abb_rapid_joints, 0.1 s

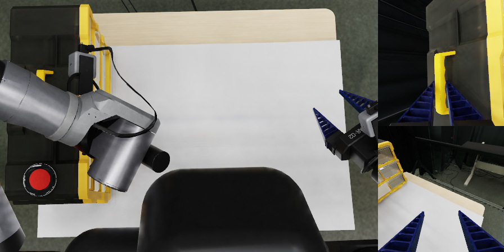R joints 50 -79 -9 -134 -28 -7 -63, 306 -273 315, 77 49 -41, 54 -84 0, 62. L joints -110 49 -113 -135 68 103 -14, 327 280 338, 47 63 -62, 0 -70 -72, 21. Camera 121 6 1208, 16 0 -99, -3 -100 0
T_ROB_R: MoveAbsJ [50.1,-78.5,-9.3,-134.3,-27.7,-6.7,-63.4], vmax, fine, tool0;
T_ROB_R: g_MoveTo 62.0;
T_ROB_L: MoveAbsJ [-110.5,48.7,-112.7,-135.4,68.3,103.3,-14.4], vmax, fine, tool0;
T_ROB_L: g_MoveTo 21.3;

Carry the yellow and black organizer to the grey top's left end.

T_ROB_R: g_MoveTo 62.1;
T_ROB_L: MoveAbsJ [-110.5,50.7,-113.6,-136.1,66.8,102.0,-13.0], vmax, fine, tool0;
T_ROB_L: g_MoveTo 18.3;
